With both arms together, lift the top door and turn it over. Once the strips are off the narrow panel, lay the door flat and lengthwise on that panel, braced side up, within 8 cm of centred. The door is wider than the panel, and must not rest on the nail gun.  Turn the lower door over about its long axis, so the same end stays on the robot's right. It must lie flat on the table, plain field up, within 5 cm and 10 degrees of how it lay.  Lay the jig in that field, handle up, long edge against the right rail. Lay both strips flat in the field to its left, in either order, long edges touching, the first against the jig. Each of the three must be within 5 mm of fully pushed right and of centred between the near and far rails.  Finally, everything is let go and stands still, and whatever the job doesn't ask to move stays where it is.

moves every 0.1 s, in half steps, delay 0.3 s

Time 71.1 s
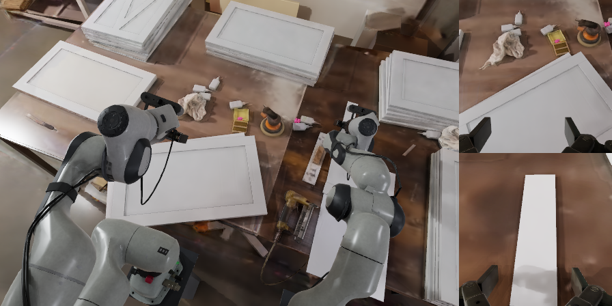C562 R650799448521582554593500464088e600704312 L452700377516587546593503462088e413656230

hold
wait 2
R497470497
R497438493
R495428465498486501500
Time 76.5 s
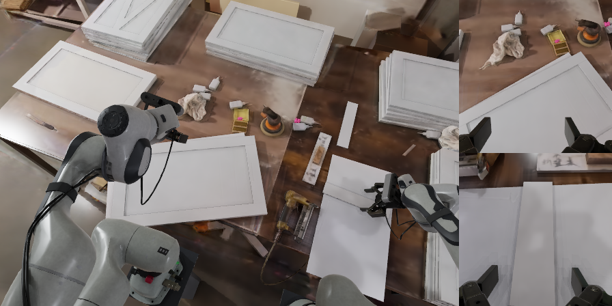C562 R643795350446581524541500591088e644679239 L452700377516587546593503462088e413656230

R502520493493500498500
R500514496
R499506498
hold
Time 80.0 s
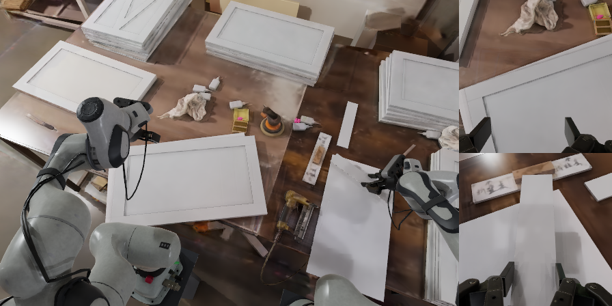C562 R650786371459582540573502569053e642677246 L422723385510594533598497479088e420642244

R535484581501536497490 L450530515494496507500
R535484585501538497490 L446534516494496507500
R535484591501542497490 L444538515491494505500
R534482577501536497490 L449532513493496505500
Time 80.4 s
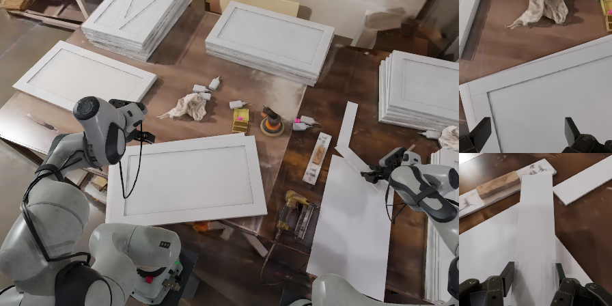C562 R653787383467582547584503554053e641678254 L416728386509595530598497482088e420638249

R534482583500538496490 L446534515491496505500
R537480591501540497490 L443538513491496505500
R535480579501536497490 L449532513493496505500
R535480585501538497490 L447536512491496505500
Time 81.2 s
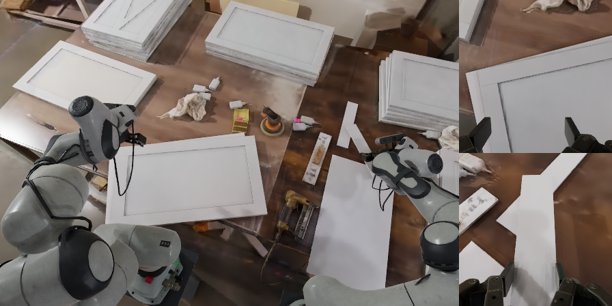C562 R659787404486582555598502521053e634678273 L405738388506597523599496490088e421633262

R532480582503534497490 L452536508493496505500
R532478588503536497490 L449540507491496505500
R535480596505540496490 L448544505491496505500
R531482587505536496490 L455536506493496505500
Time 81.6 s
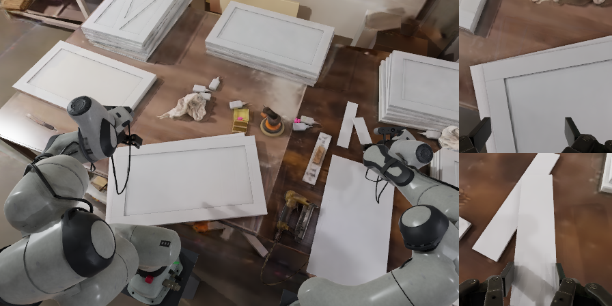C562 R663787415498583555600502502053e628680284 L399744388505598519600496494088e421631269

R529486598506536498490 L453542505491494505500
R528492607507540497490 L450546504491494504500
R526498591506532500490 L456538504493496503500
R519518578506522498490 L454544503490494502500
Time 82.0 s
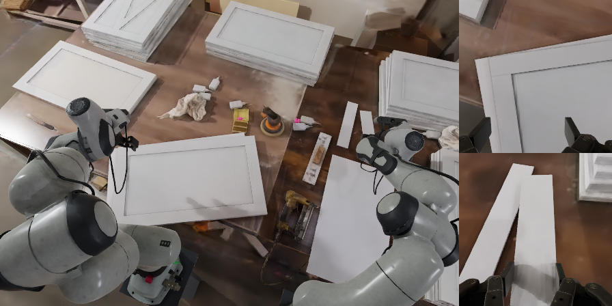C562 R667785424509584554599500483053e619682294 L394750388503599515600497497088e421629277

R514532565506516500490 L452550503490492502500
R514544548506510500490 L451558502490490502500
R513546538506506498490 L454560503489492500500
R506534532506502498490 L463550504491494499500
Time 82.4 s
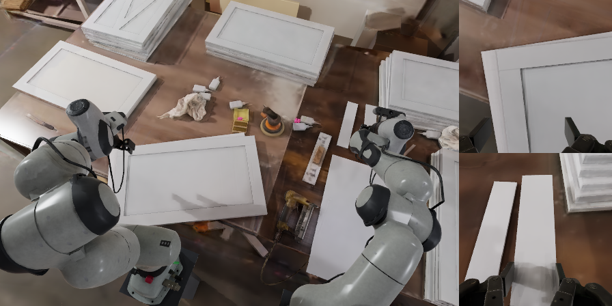C562 R669786434518584552595500468053e613689302 L388756387501599510600499501088e421628285

R503528531506502498490 L467542504494494500500
R499520530507500497490 L472534506494496500500
R499518530507500497490 L478528504496496500500
R498516529507500497490 L481524505
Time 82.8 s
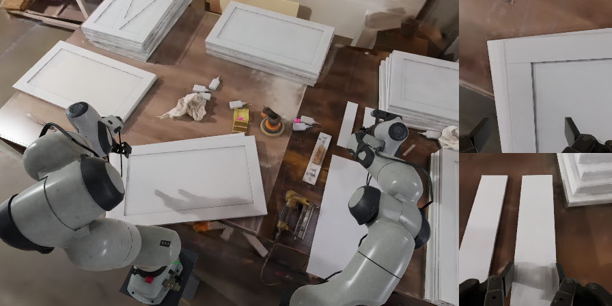C562 R671794435519584551594500465053e612697304 L382764386500600505600499506088e422628294

R498510529507500497490 L485518506
R499506530507500497490 L487516505499498498500
R498506529507500497490 L486516503497498499500
R497508527506500498490 L486516503
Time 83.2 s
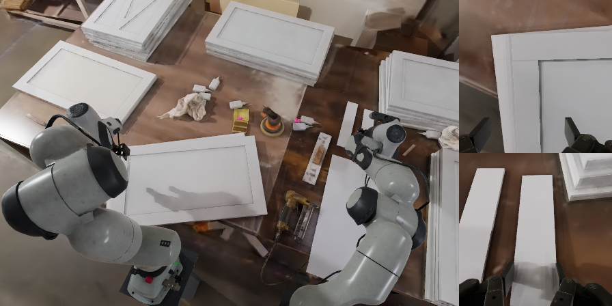C562 R671798435519584551594500465053e612701305 L380768386500600502600500508088e422629301

R495510526506500498490 L486518503497498499500
R494506524506500498490 L489514504
R494504524506500498490 L491510505
R494502524506500498490 L494506507
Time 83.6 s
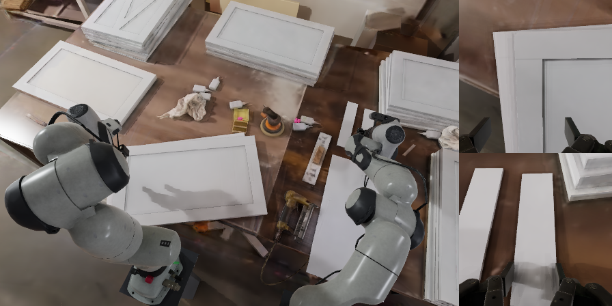C562 R671799436519584551593500464053e612703305 L378770385499600500600501510088e422629303

R493500522 L494502507
R493500522 L496502506
R495500521 L497500503
R498500516 L501500502
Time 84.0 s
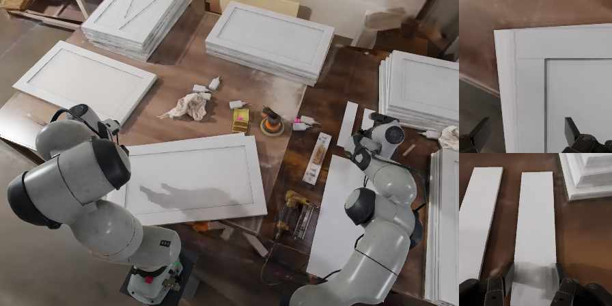C562 R671800436520584551593500464053e612704305 L377772385500600499599500510088e422630306

R501502508
R503502503 L505500502
R503502497 L503500501
R502502495
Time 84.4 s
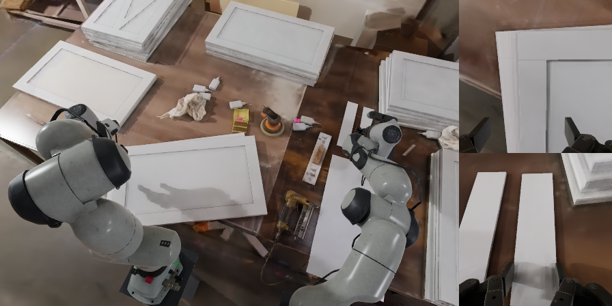C562 R670800439520582553593500464053e610706306 L377772386500600500599500510088e422630306

R502502495
R500502496
R500502496
R500502496
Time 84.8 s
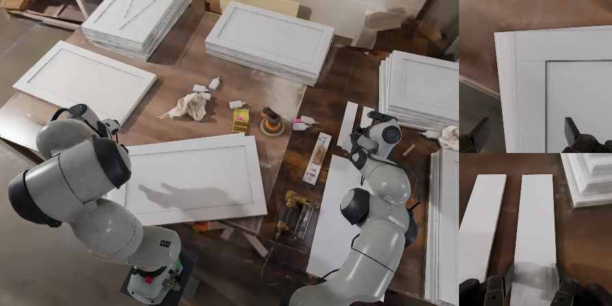C562 R671800440521582554593500464053e610707307 L377772386500600500599500510088e422630306

R500502496
R500502496
R500502496
R499502496498498501536
R499502496498498501536
R497502497498500501536
R497498499501500502525
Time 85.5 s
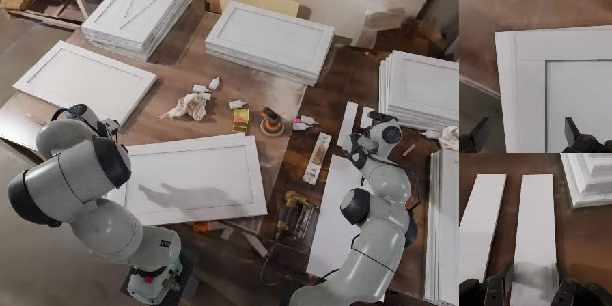C562 R671800440521582554593500464053e610707307 L377772386500600500599500510088e422630306

R494494502501500502514
R495490504
R495490504
R497490503
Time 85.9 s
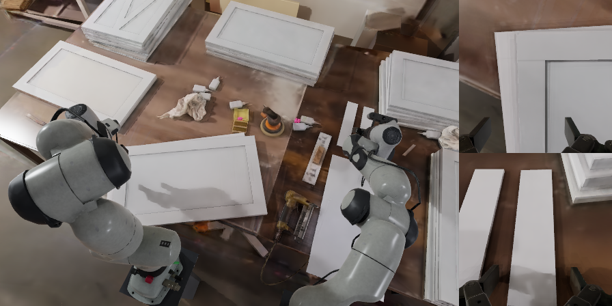C562 R671801438520582553594500465087e610707306 L377772386500600500599500510088e422630306

R501492502
R503492501
R502492499
R502494499
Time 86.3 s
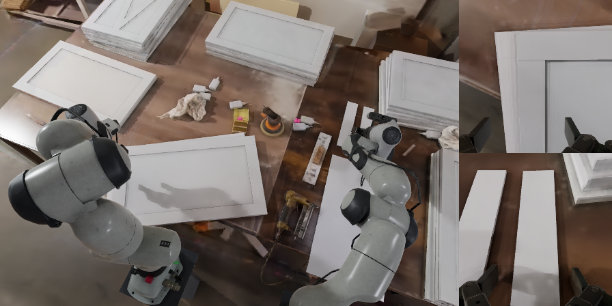C562 R670801439520582553594500465088e610707306 L377772386500600500599500510088e422630306

hold
R497470499
R497442497
R496442495
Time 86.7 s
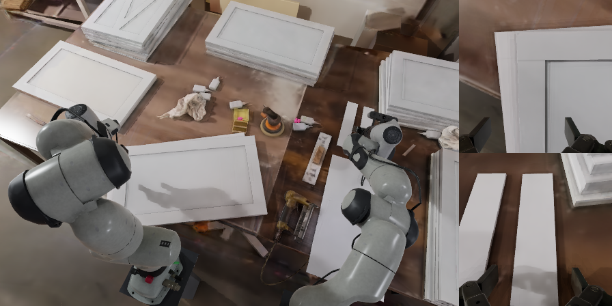C562 R671800439520582554593500464088e610706306 L377772386500600500599500510088e422630306

R478434483494498500500
R461434472490498502500
R453440467490498502500
R435456454486496503500
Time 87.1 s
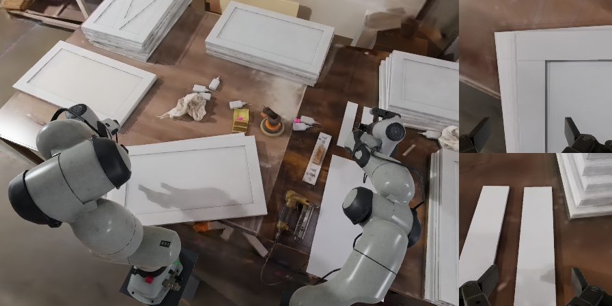C562 R671792441521581555594500465088e610702306 L377772386500600500599500510088e422630306

R421474445484496504500
R410488438482496503500
R432496447485498501500
R432498445485500501500
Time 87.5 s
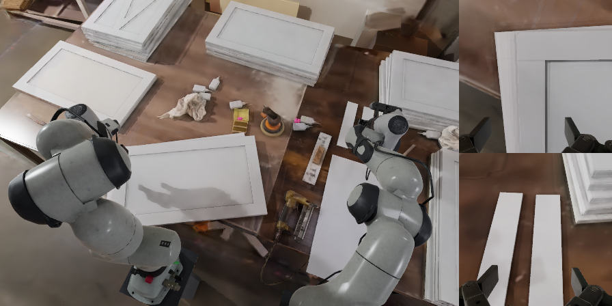C562 R665783439518583553595499468088e609690305 L377772386500600500599500510088e422630306

R435500443485500499500
R429500439483500500500
R446500448487502499500
R443496447486502497500
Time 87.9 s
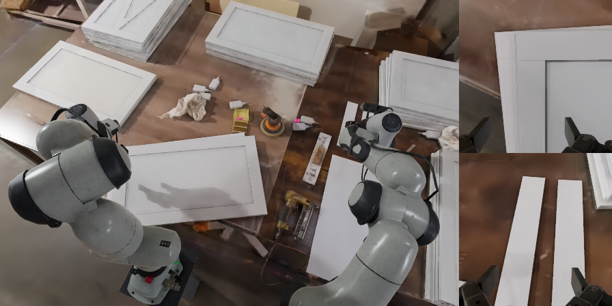C562 R653782433514587548596499473088e605679303 L377772386500600500599500510088e422630306

R442496443484500498500
R432496440484500498500
R449494451486502497500
R446492450486502497500
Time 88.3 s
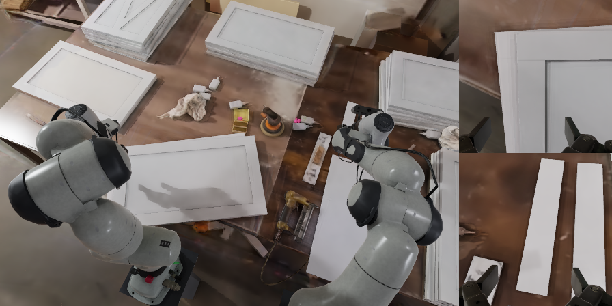C562 R642782428511589543597499476088e601671301 L377772386500600500599500510088e422630306

R444494449485500495500
R435494443485500495500
R452494454488500496500
R450492453488500496500
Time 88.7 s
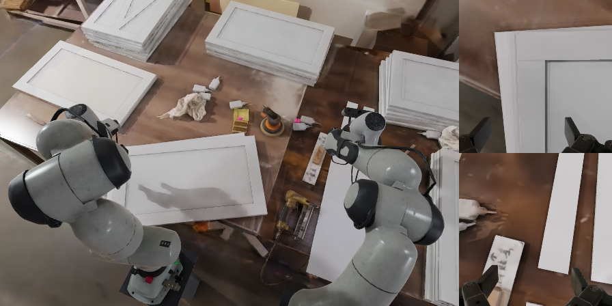C562 R631782422509592538598499479088e597665299 L377772386500600500599500510088e422630306

R448490449488500496500
R439492446485500495500
R451492457490502495500
R447490456488502496500
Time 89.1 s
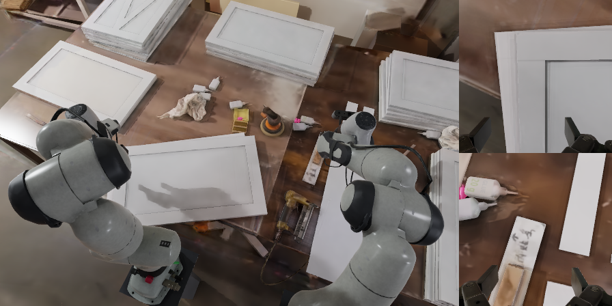C562 R620782416507594532599498483088e593660297 L377772386500600500599500510088e422630306

R446490454488500496500
R438490451485500495500
R453490462490502495500
R449488462490500495500 L500506500
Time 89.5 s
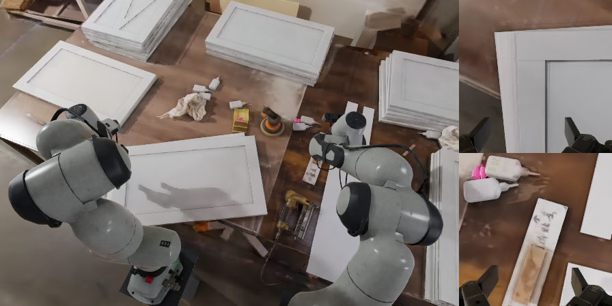C562 R609782411506596526599498486088e589656296 L377772386500600500599500510088e422630306

R446488459490500495500 L500512500
R435490454488500496500 L500518500
R451490463492502497500 L502518499
R447488463492500497500 L502524499
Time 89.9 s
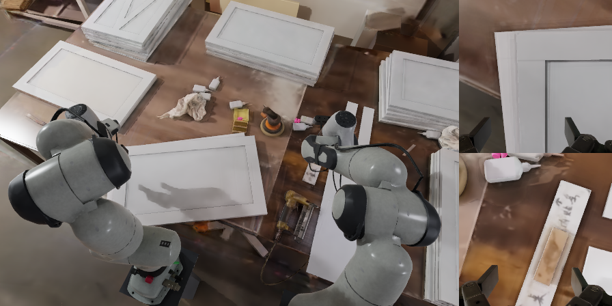C562 R599782405504598520599498490088e585653294 L377772386500600500599500510088e422630307

R446488461490500495500 L503526501
R436488456488500496500 L503530501
R453488467492500495500 L503524501
R448488466492500495500 L502528499
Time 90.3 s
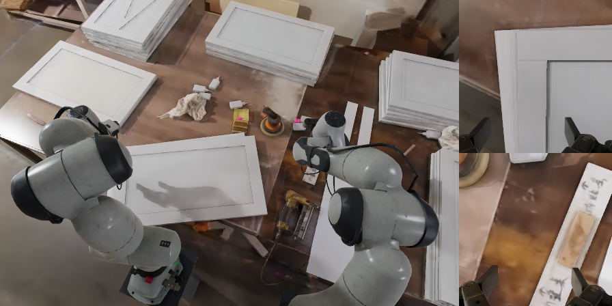C562 R588782399503599515600498494088e581650292 L377774386500600500599500511088e423630309

R448488464492500495500 L502530499
R437488460490500495500 L502534499
R454488470492502495500 L502528499
R452488469492500495500 L500528500
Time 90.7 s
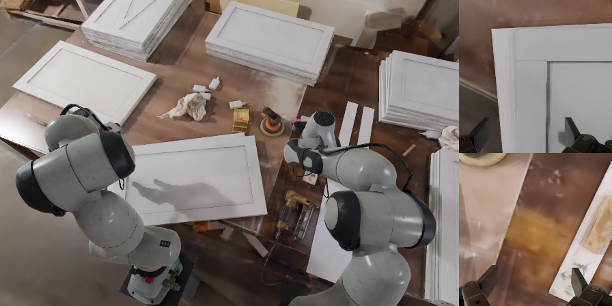C562 R578781394502600508600499497088e578648290 L377778386500600500599500512088e423631312

R448488466492500495500 L500528500
R438488462490500495500 L500530500
R452488471493502494500 L497524499
R448488471493502494500 L497526499
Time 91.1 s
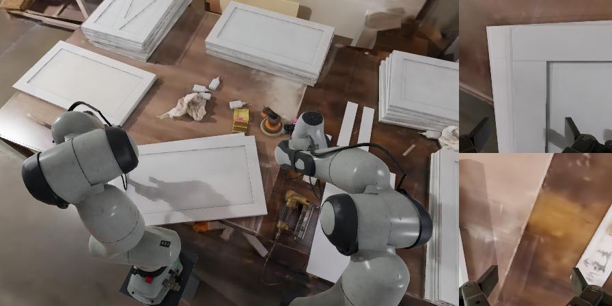C562 R567781388501600502600499501088e575646289 L377782386500600499599500511088e424633317

R445488470492500495500 L496526500
R435488465490500495500 L496526500
R452490476494502496500 L496522500
R448490475494502496500 L494520500
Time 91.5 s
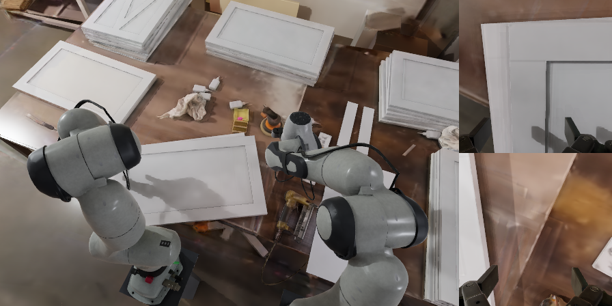C562 R557781382501600496600499505088e573645288 L378786386500600499599500511088e424634320

R444490472492502497500 L494520502
R433490466490502497500 L495522504
R448488477493504498500 L495518504
R447504480493504498500 L495516504
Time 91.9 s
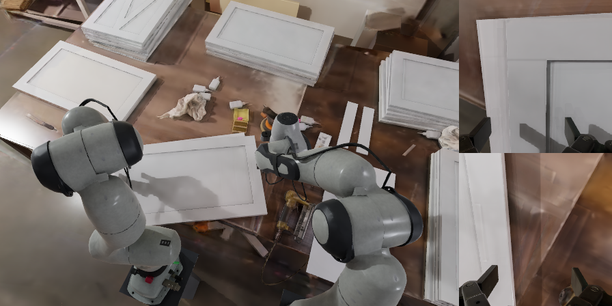C562 R547781377501600491600500509088e570645288 L378789385500600499599500511088e424635323

R450518481493504498500 L493514505
R449528483494504500500 L494512507
R460528492496506500500 L493510505
R473538502498508501500 L493508505
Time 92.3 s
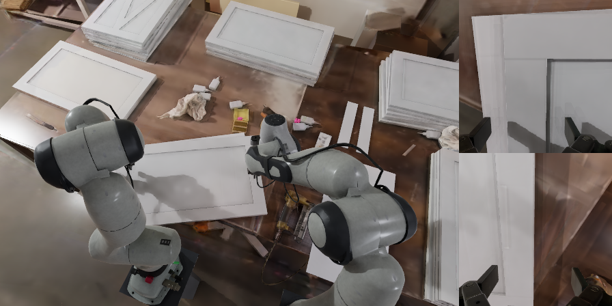C562 R537781370502599485599500513088e567645288 L378792385500600499599500511088e424636326

R487544509498510501500 L493506505
R492548514500510500500 L496506506
R493548520502510499500 L496506506
R494544524504510499500 L496504506
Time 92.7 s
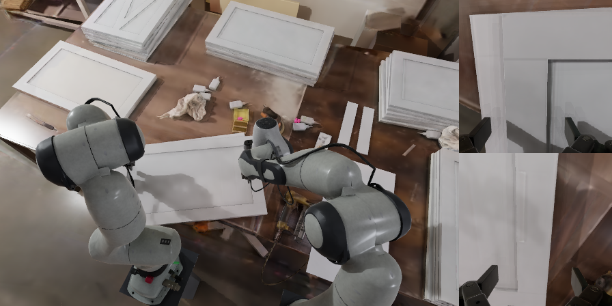C562 R532783367503598482599500514088e566646289 L378793385500600499599500511088e424637327

R495540526504508499500 L495504504
R498530529506508498500 L493504505
R499528530506508498500 L493504505
R501528530506508498500 L495506504
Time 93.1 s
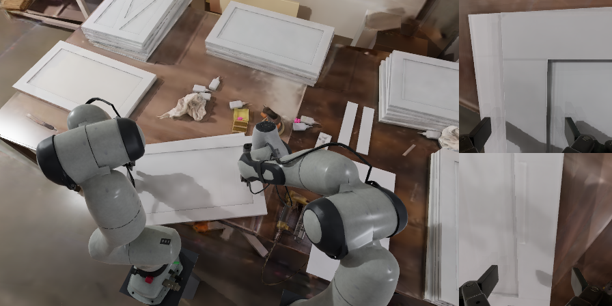C562 R531788365501598480599501514088e566648291 L378793385500600499599500511088e424637328

R503532529505508496500 L497506503
R503530531505508496500 L499506503
R503526531505506496500
R504522533507506495500
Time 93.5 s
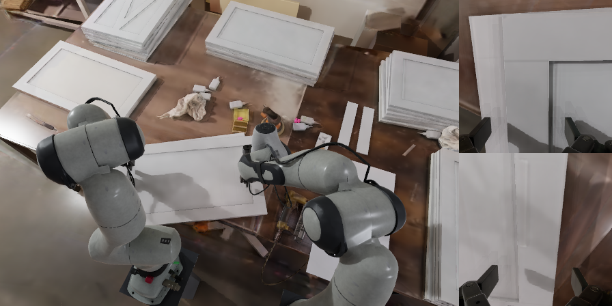C562 R531790365501598480599502513088e566649292 L377794386500600500599500511088e424638328

R502518533507506495500
R504516533507506495500
R504516533507506495500
R504516526505506496500
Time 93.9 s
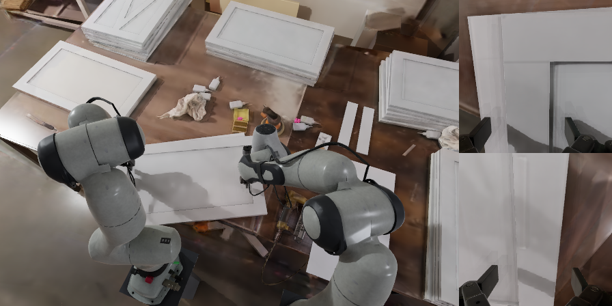C562 R530792365500598480599503513088e566650293 L377795386500600499599500510088e424638329

R501514519
R499508509
R500502504
hold
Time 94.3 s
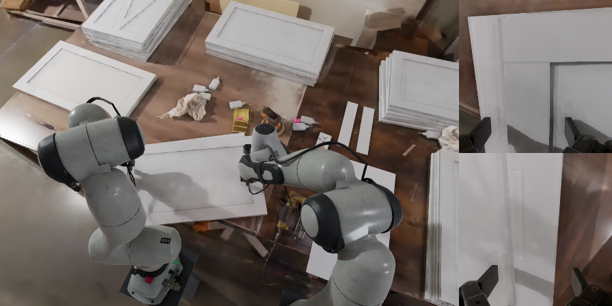C562 R531793368501598482599501511088e566651294 L377795386500600500599500510088e424638329

R501494497
R503494497
R502494495
R502496495
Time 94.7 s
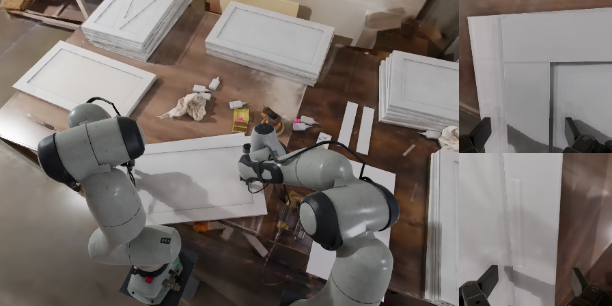C562 R531794369502598482600500510088e566652296 L377795386500600500599500510088e424638329

R502496495
R502496495
R502496495
R502496495
R502494495500500500460 L500500500500498500460
R502492495500500500460 L500502500500498500460
R502492495500500500460 L500502500500498500460
R502492493500500500460 L499502498500500500460
R503496492500500500460 L499504498500500500460
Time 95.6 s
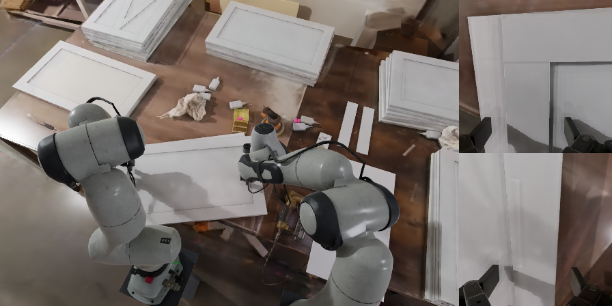C562 R531794369502598482600500510078e566652296 L377795386500600500599500510079e424638329

R503498492498500501460 L501504497500500500460
R503498492498500501460 L501504497500500500460
R503498492498500501460 L501504497500500500460
R503498492 L500504496
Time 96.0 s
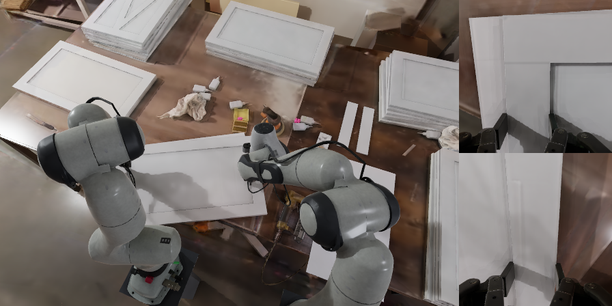C562 R531794370502599483599500510052e566652295 L377794386500600500599500511052e424638329

R503498492 L501504497
R503498492 L501504497
R503498492 L501504497
R502498493 L501504497
R502498495 L501504497
R502498495 L500504496
R503498497 L500504496
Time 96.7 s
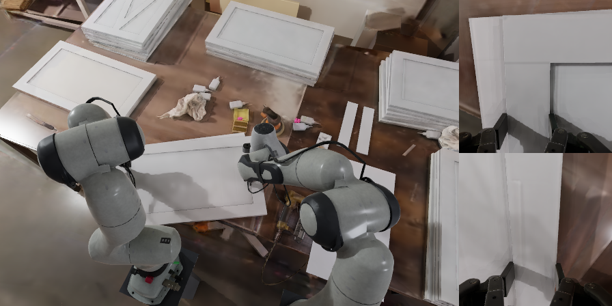C562 R531794369502599483600500510052e566652295 L377794386500600500599500510052e424638329

R503498497 L500504496
L500504496
L500504496
L500504496
L500504496
L500504496
L500504496
L500504496
R504490499 L500498496
R504484499 L500490496
R502470499 L501476497
R502456499 L500462500
R496446500502502499490 L497450514503502501490
R491438504506504500490 L493438531505504502490
R479438508511508502490 L485426555511508502490
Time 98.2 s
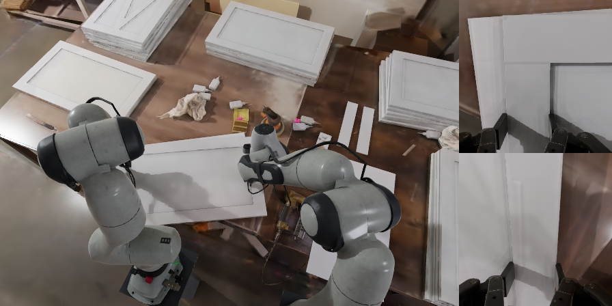C562 R531793368501598482600500509052e566651294 L377794386500600500600500510052e424638329

R470438512518512502490 L478418575516510502490
R465438514522514502490 L476410587520512503490
R460438513526514501490 L475406591525514503490
R462434513528514500490 L477402590526514501490
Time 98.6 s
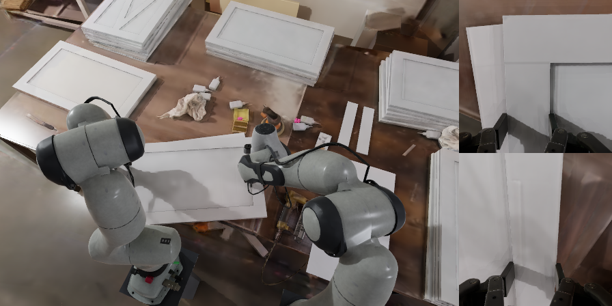C562 R531790366501598482600500506052e566648291 L378791389501600501600499506052e424637327

R463430514530514499490 L478398588528512500490
R461424515532512499490 L479394583530512499490
R462422517532512499490 L477388580532512499490
R463418521533512498490 L478384577533510498490
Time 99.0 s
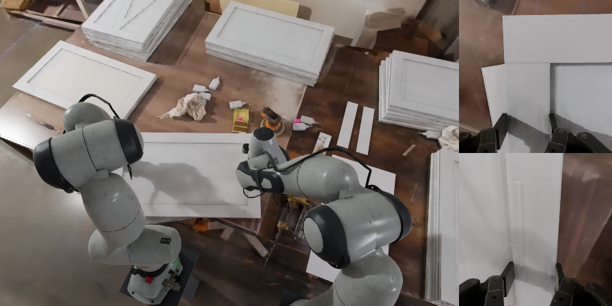C562 R527785365500600491600500498052e565644286 L376783400500600509600500498052e424636325

R464416524535510495490 L479378574533510498490
R465416526536510495490 L481374572535510497490
R465416526538510494490 L482370571535510497490
R466416528538510494490 L484368569536510495490
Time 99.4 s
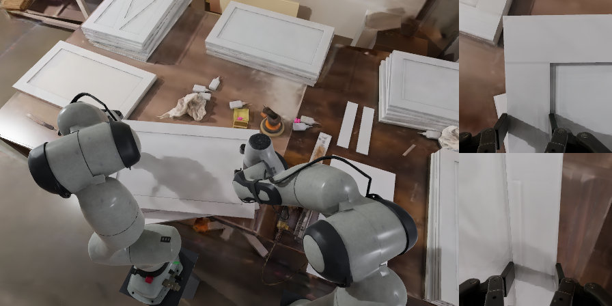C562 R522779364500600502600500490052e562639278 L375774410502598521600500491052e423635322

R468416527540510493490 L485368566536510495490
R470420527540510493490 L485370561538510494490
R470424527540510493490 L486372559538508494490
R470428527538508494490 L484376553540508493490
